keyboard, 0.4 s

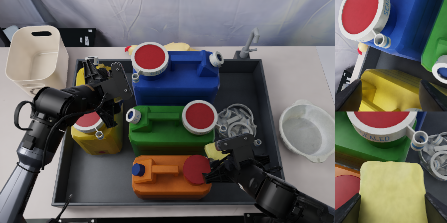R 155 660 176, -19 82 53, 95 3 31, 62. L -131 581 333, 25 76 59, 33 51 -79, 61. Camera 920, 1 91 42, 100 -1 0

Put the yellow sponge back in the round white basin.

R> d50 f23 w17 k6 e9 l2 x5 L> d18 f6 s7 k1 e3
